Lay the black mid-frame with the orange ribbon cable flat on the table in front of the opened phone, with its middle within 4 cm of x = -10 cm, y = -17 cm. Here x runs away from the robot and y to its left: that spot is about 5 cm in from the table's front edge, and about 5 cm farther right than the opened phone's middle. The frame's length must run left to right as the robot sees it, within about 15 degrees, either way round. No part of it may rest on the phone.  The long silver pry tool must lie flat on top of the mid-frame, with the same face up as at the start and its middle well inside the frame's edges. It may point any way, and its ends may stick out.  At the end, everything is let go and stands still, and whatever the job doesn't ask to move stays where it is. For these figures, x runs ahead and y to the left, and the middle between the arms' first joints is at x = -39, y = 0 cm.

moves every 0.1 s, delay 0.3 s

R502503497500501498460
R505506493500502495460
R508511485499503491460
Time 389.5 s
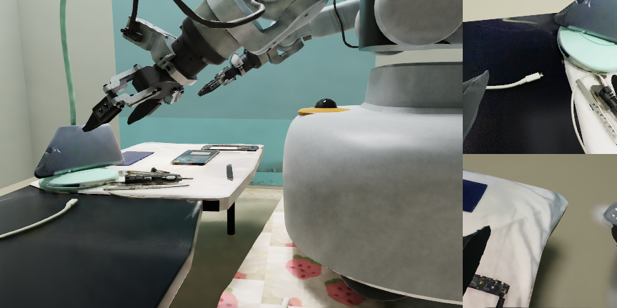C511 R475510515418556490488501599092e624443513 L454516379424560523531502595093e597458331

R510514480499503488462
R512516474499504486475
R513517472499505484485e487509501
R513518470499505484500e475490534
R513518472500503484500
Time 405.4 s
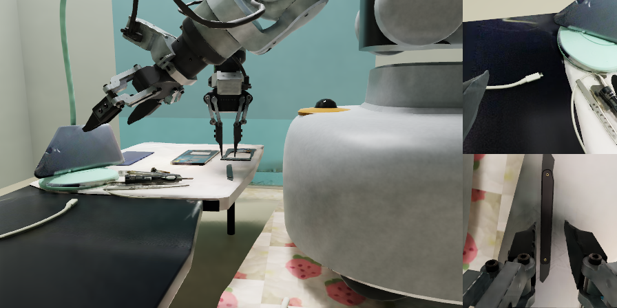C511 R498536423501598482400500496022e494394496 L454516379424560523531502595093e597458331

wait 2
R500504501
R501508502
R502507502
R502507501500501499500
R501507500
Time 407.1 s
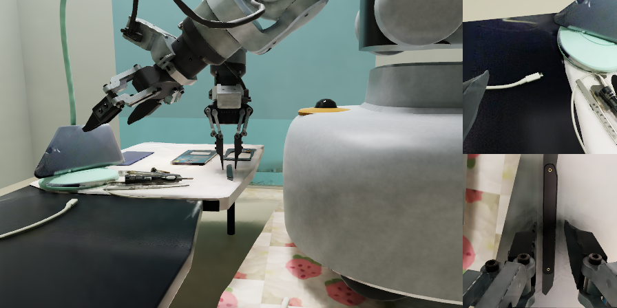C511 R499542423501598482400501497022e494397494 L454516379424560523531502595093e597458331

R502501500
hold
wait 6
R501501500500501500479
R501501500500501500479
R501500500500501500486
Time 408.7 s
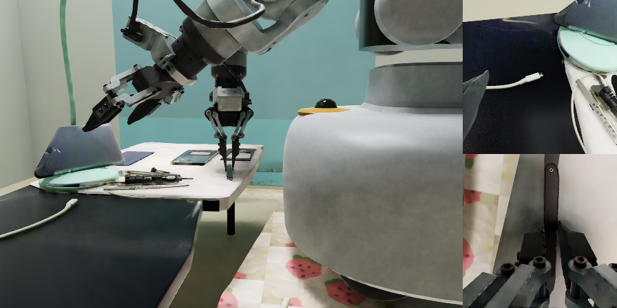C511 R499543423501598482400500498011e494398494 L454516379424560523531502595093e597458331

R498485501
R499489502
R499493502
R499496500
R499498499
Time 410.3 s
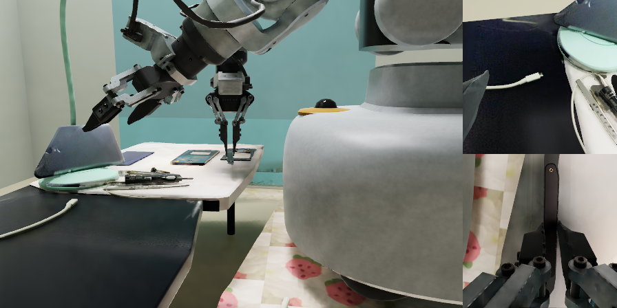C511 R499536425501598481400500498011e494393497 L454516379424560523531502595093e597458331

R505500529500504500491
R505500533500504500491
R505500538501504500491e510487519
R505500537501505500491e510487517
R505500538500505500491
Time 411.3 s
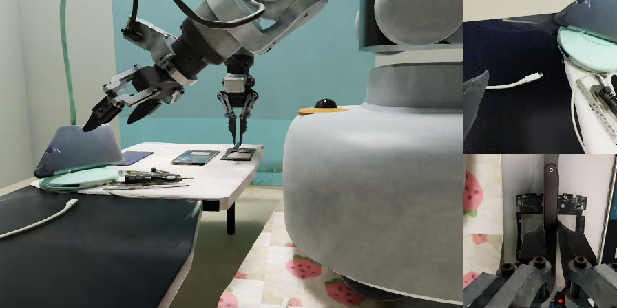C511 R503536458498598481401501513011e506384519 L454516379424560523531502595093e597458331

R501505517
R500504514
R500503510
R500505506
R499507504
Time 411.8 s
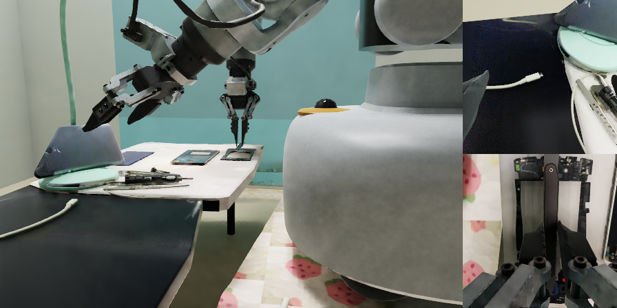C511 R504537465498598481401501515011e508384522 L454516379424560523531502595093e597458331

R500509503
R501509502
R501509502e502509502
R500505501e502507503
R499502501
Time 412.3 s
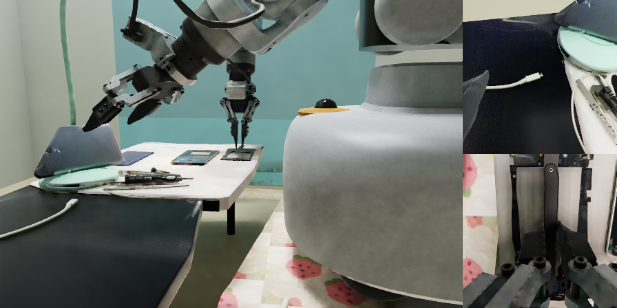C511 R504540467498598481401501515011e509385523 L454516379424560523531502595093e597458331

hold
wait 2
R500501501501501500518
R500500500500501500518
R500494499500500500515
R501488500500500500505
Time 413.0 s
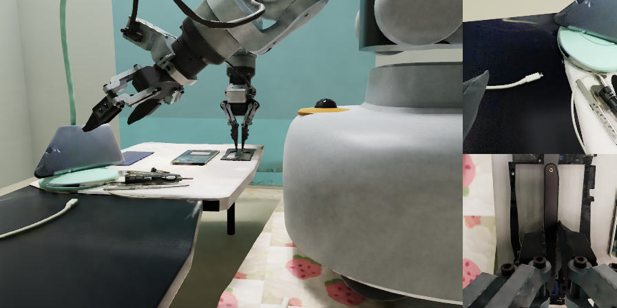C511 R504541468498598481401501515011e509387523 L454516379424560523531502595093e597458331

R501477500
R502469501
R501464499
R501464499
R502473499e512479509
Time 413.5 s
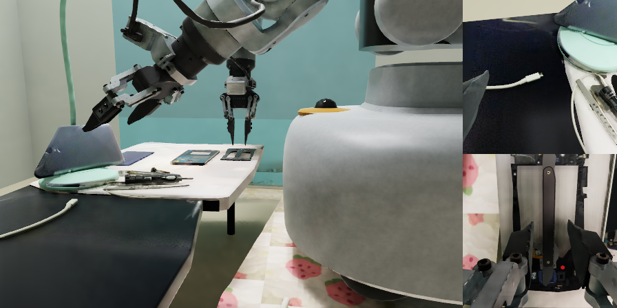C511 R504537468498598482401501515027e510383525 L454516379424560523531502595093e597458331

R502481500e509486506
R502491499
R500497500
hold
hold
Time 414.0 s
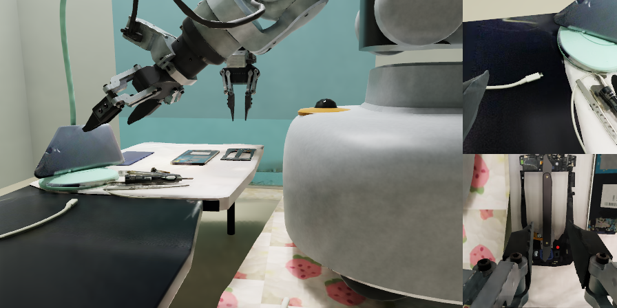C511 R504522468498598482401501515027e516372528 L454516379424560523531502595093e597458331

hold
hold
hold
hold
hold
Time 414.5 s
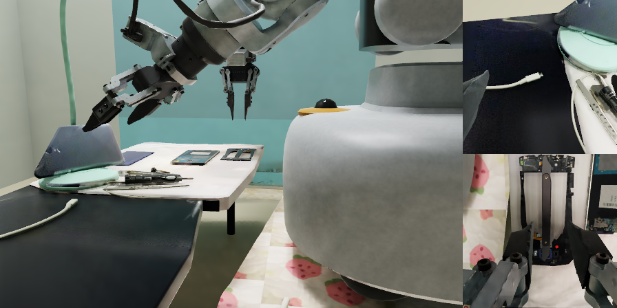C511 R504522468498598482401501515027e516371528 L454516379424560523531502595093e597458331

hold
hold
hold
hold
hold
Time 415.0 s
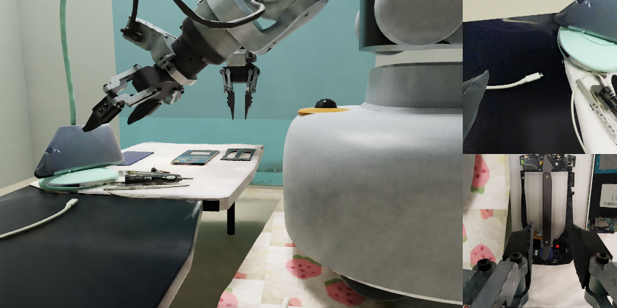C511 R504522468498598482401501515027e516371528 L454516379424560523531502595093e597458331

hold
hold
hold
hold
hold
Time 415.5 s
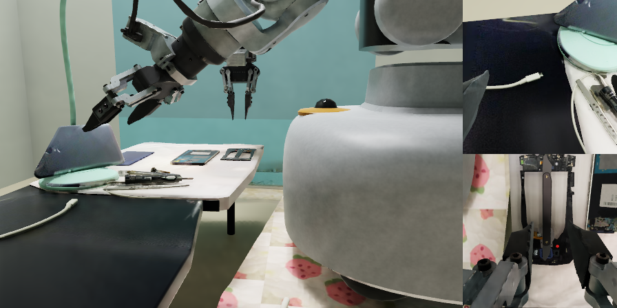C511 R504522468498598482401501515027e516371528 L454516379424560523531502595093e597458331

done
